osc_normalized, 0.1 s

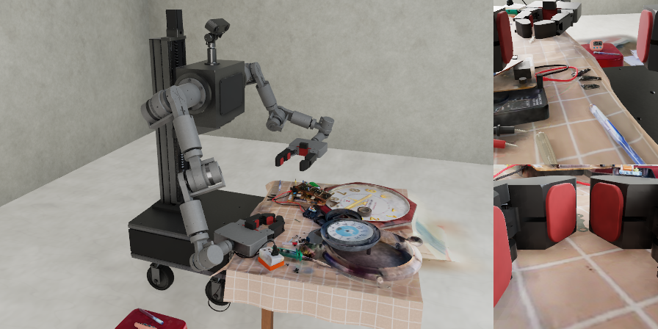R 455 -217 21, 31 95 -4, 95 -31 1, 3. L 396 163 122, -14 -99 -8, -99 15 -4, 106. Base. Camera 951 -1798 861, -35 87 -34, 93 37 0

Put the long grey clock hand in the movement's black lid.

[0.015, -0.013, -0.001, 0.004, -0.003, -0.011, 1.00, -0.002, -0.004, -0.002, -0.001, -0.005, -0.004, -0.99, 0.000, 0.000, 0.000]
